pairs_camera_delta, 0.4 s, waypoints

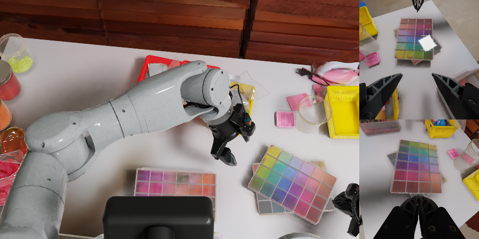R 389 203 1018, -36 8 93, 52 -81 27, 0. L 152 78 1052, 42 60 69, -48 79 -39, 69. Camera 1059, 0 -47 -88

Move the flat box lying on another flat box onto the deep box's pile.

R: position x=+0 y=+0 z=+0 | L: position x=+41 y=+23 z=+22 rotation rx=-1.5 ry=+0.9 rz=+2.7 grip=-5
